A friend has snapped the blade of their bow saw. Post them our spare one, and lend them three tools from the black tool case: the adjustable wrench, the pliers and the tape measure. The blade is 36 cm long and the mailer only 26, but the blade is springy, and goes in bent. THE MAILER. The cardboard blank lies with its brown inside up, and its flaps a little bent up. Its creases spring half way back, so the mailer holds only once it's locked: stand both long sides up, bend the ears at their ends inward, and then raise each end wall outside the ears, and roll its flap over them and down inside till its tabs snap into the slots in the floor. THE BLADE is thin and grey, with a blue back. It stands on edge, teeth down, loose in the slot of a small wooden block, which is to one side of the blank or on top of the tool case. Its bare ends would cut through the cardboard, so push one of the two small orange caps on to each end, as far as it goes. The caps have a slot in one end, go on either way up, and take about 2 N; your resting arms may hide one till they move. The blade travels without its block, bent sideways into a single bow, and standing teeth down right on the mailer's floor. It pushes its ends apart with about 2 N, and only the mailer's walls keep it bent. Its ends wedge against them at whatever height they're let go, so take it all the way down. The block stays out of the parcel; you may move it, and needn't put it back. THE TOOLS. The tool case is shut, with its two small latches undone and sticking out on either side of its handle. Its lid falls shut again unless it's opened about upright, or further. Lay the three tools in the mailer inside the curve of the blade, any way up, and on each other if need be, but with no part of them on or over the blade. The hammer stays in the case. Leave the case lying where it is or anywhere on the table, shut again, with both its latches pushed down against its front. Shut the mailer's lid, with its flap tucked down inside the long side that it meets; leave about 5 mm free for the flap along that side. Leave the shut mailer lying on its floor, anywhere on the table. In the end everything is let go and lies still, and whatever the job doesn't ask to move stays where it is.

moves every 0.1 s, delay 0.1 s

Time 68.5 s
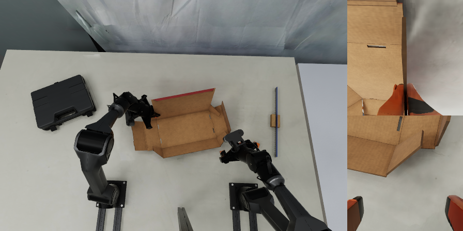C572 R562728282488595529592500540090 L481733323561579505481509598002

R504504496 L498500503
R505504496 L498500503
R505504495 L498500503
R505518498497502499500 L498500503
R506532500497502498500 L498500503
R506543502497502497500 L498500503
R506546503496502497500 L498500503
R505531508499505499505 L499500503
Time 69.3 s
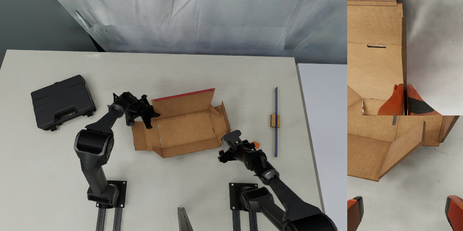C572 R563737283490596528592499539090 L481733323561579505481509598002

R504514514502508500505 L499500503502501501498
R502503516502512505500 L500500503502502501498
R501499516500515508500 L500499504
R499496518500517510500 L501499504502503501498
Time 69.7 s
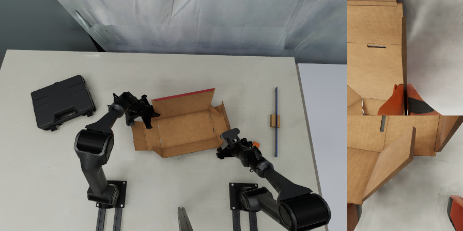C572 R562741288489594531595501531094 L481733324560579506480508598002

R499494521501520512500 L501499502501504500498
R499493522501520510500 L502499499501505500498
R499492523501519508500 L502499497500506500498
R500492522502515507500 L503500496500507500498
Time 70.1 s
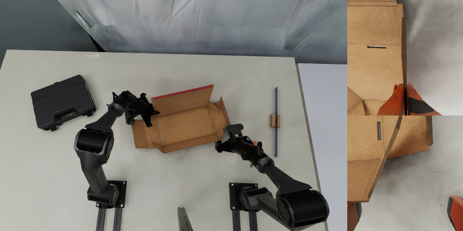C572 R561739294485593534599511513094 L480733326560580509477507597002

R500493520502511507500 L503500494500507500498
R501495518503501506500 L503500492500508500498
R503497518504494504500 L503500492500508500498
R503498518504488503500 L503500492500508500498
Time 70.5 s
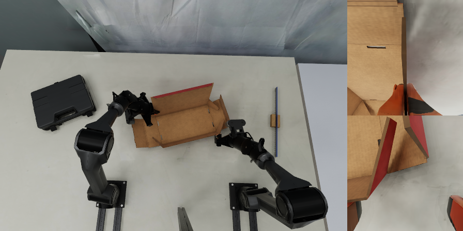C572 R560737299481591538598516512094 L480733327560579510476506597002

R503499516504487503500 L503500491500508500498
R502500511502491502500 L503500491500509500498
R501500510501491502500 L503500491500509500498
R500500510501489503500 L503500491500509500498
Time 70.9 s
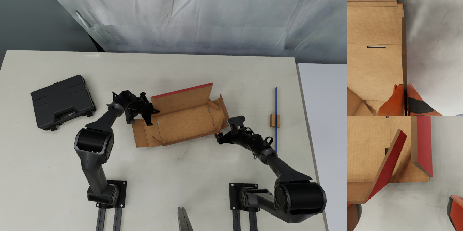C572 R560737303474589538595516527094 L480733327560579510475506597002

R500500508500490503500 L504500491500509500498
R499499509500488503500 L503500491500509500498
R498499509500487504500 L503500491500508500498
R499499508500489503500 L503500491500508500498
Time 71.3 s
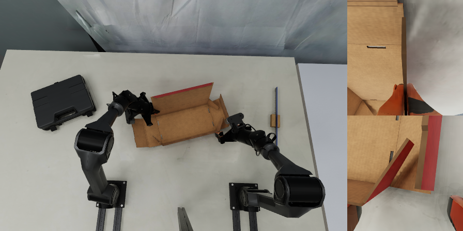C572 R560738305467588535589517541094 L480733328560579510476506597002

R500499505500494503500 L503500491499508500498
R501499503 L503500491499508500498
R501500502499501503500 L503500491499508500498
R501500502499502503500 L503500490499508500498
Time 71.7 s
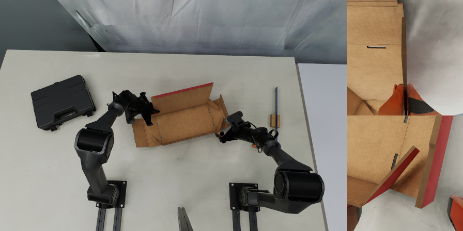C572 R560738306465588533586516548094 L480733328560579510476506597002

R501500503499502503500 L503500490499508500498
R501500502498503503500 L503500491499507500498
R501499502498503503500 L503500491499507500498
R501499502498503503500 L503500490499507500498
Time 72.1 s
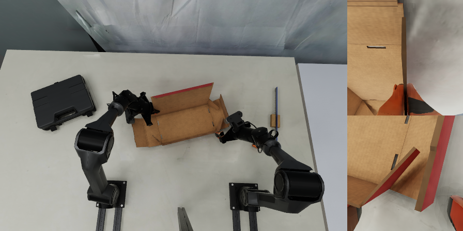C572 R560738306465588533586516549094 L480733328560579510476506597002

R501499502498503503500 L503500490499507500498
R501499503499503503500 L503500490499507500498
R501499503499503503500 L503500491499507500498
R501499503499503502500 L503500491499507500498
R502499503499504502500 L503500491499506500498
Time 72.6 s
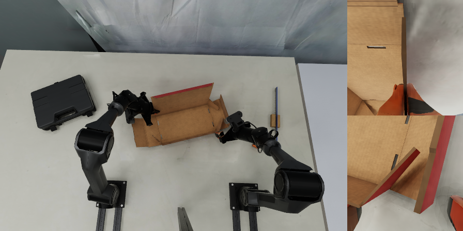C572 R559738306464588533585516549094 L480733328560579510477506597002

R502499503499504503500 L503500491499506500498
R501499502498503503500 L503500491499506500498
R496496505499503506500 L503500491499506500498
R492493508500504509500 L503500491499506500498
R489492507502503508490 L503500491499506500498
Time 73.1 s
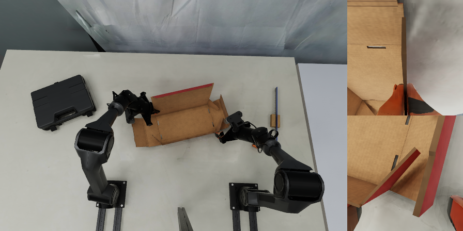C572 R559737306464587533585517549094 L480733328560579510477505597002

R486492505503502506490 L503500492499505500498
R484492502503500500487 L503500492498504500498
R484492499504500495492 L503500493498503500498
R484492499503499493488 L503500493
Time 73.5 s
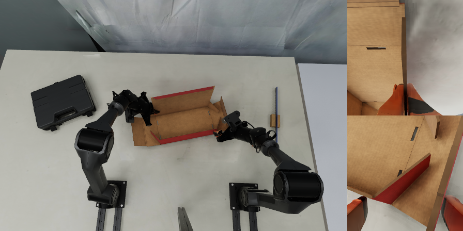C572 R554736307463586536584515552078 L480733327560580508482503598002

R486494498501499494491 L504500493
R486494498500499496495 L504500493497500499498
R488494499 L505500493497500499498
R488494500500498498492 L505500493497500499498
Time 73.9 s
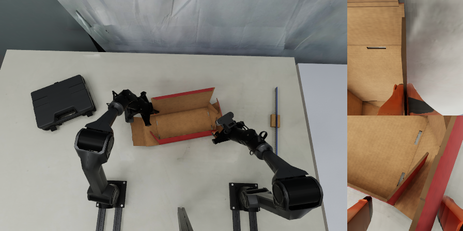C572 R552735306471588537584505554070 L479733327559580508482503598002

R487495499500497497493 L505500493497500499498
R487495499499497496500 L505500493497500499498
R488496498499497496500 L505500493497499499498
R492497499499498497500 L505500493496499499498
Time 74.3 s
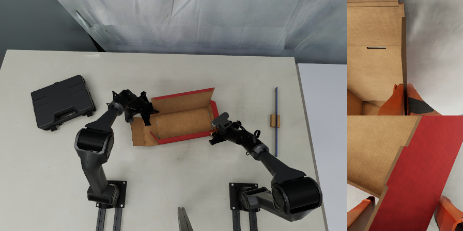C572 R549734305473589536582501558064 L479733327559580508483503598002

R496498500 L505500494497499499498
R498498501 L505500494497499499498
R498498501 L505500494497499499498
R498499501 L505500494497499499498
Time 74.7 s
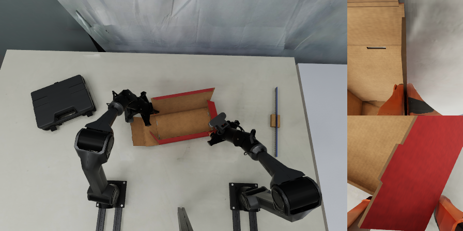C572 R548734305475590536580498559064 L479733327559580508483503598002

R498498501 L504500494497499499498
R498498501 L505500494497499499498
R498499501 L504500494497499499498
R498498501 L504500494497499499498
R498499501 L504500494497499499498
R498499501 L504500494497499499498
R498498501 L504500494497499499498
R498498501 L504500494497499499498
R498499501 L504500495
R498498501 L504499497
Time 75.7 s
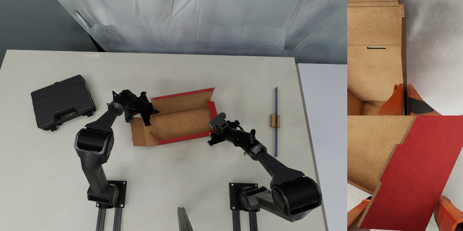C572 R548734305475590536580498560064 L480733327559580508482503598002

R498498501 L503499497
R499499501 L503500496
R499499501 L503500496
R498498501 L503500496
R498498501 L504499497
R498499501 L504499497
R498498501 L503500497
R499498501 L503500496
R498497501500503496500 L503500496
R498495500502504491500 L503500496
R498494501504505487507 L503500496
R500492503506505485507 L503500497
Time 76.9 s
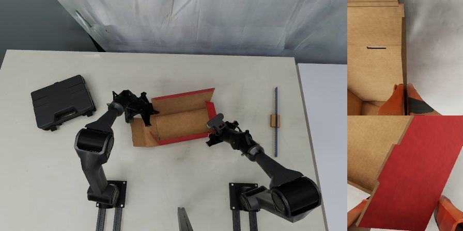C572 R547734303484592536580491559067 L480733326559580507483504598002

R500490505508505485506 L502500498
R499488507510504484500
R498487508511503484500
R497487509511503484500
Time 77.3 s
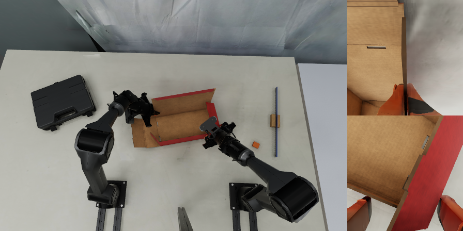C572 R547732303503590544576469557072 L480733326559580507482505598002

R495489509510502486505
R494490509509501488505
R494491508509500488505
R494492507509499488500
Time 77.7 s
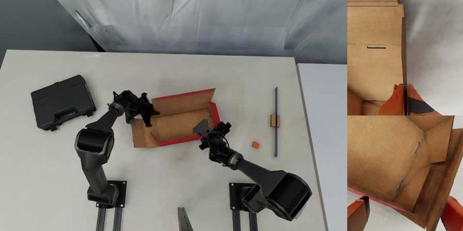C572 R545729303516584552569453555078 L480733326560580507482505598002

R489494506506498490500
R486495505504497493500
R488496505503498497500
R490500505498499501488
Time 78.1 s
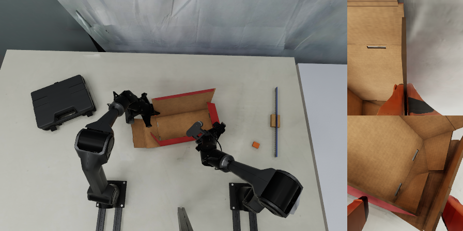C572 R540728303520580556562445556079 L480733325560580506483505598002

R492502505494499503488
R491503504493499504494
R492504504494500505500
R493506504490499509495
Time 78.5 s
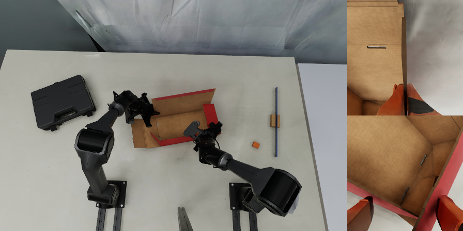C572 R538729303517584551562451561068 L480733325560580506483505598002

R494508505486498513495
R494508505483496516493
R495507504482496517495
R496505503488498512500
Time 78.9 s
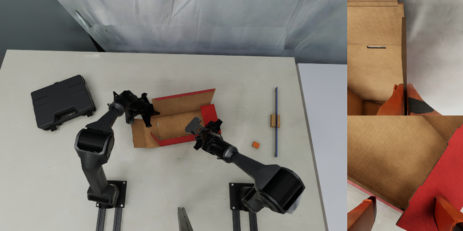C572 R536731303505593536565469570061 L480733325560580506483505598002

R497504503494499507500
R499505502498501503500
R500506502
R500506502
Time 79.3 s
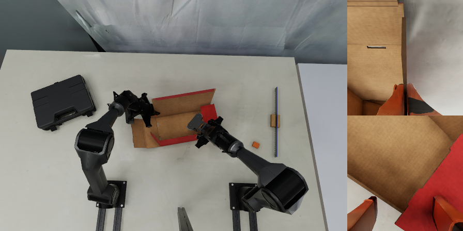C572 R536731303497595530564479574060 L480733325560580506483505598002

R500506502499503502500
R500506502499503502500
R500506502499503501500
R500506502
R500506502499503502500
R500506502499503502500
R500506502499503501500
R500506502
R501506499495496502506 L500500502
R502507497492489503506 L499500503500499500498
R503507494489483504510 L499500504500498500498
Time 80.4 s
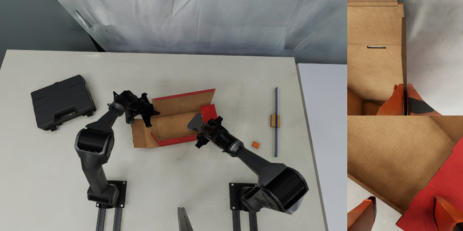C572 R535731303493596527561483578065 L481733325560580506483505598002

R505509492487481503507 L499500504500497500498
R506507491483487505500 L499500505500496500498
R507505491478494507500 L498500507500496500498
R506504491475498509500 L498500506500496500498
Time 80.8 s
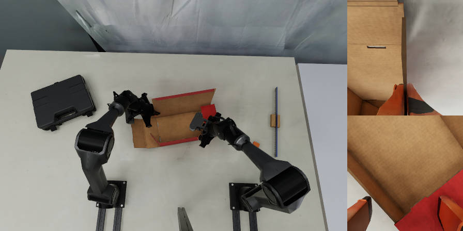C572 R534729303482597513547497588072 L481733325560580506483506598002

R506504491474499510500 L498500506500496500498
R506505493478505511493 L498500506500496500498
R507505497482511511493 L498500506500496500498
R507506498484516510487 L498500506500496500498
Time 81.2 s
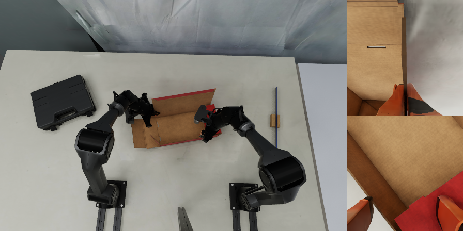C572 R534728304470595497548518586067 L481733325560580506483506598002

R506506499485517510490 L498500506500496500498
R508508499487512506481 L498500506500496500498
R509510498490507503485 L498500505501497500498
R511511497491504501479 L498500505501497500498
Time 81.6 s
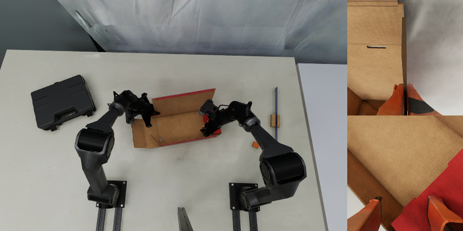C572 R535728307460591495559530575042 L481733325560580506483506598002

R510510497492503501485 L498500505501497500498
R509510495492502501493 L498500505501497500498
R509510494497501496493 L498500505501497501498
R510511494503500490493 L498500505501497501498
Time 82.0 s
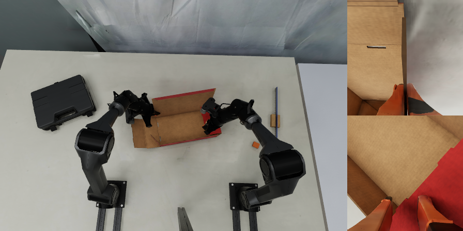C572 R536729309459591495560531573024 L481733325560580506482506598002

R510512495507501486490 L498500505501497500498
R511511495509501485493 L498500505501497500498
R512511495509502484492 L498500505501497500498
R512511495509502484494 L498500505501497501498
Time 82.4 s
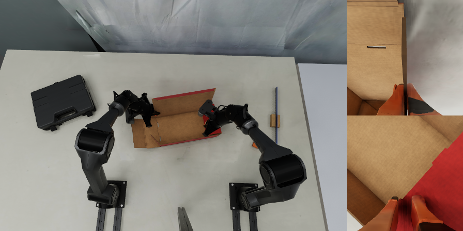C572 R537730310470595506562514577013 L481733325560580506482506598002

R511511494504502489488 L498500505501497501498
R510511493500502493492 L498500505501497500498
R509510491496502497500 L498500505501497500498
R509509490495502498500 L498500505
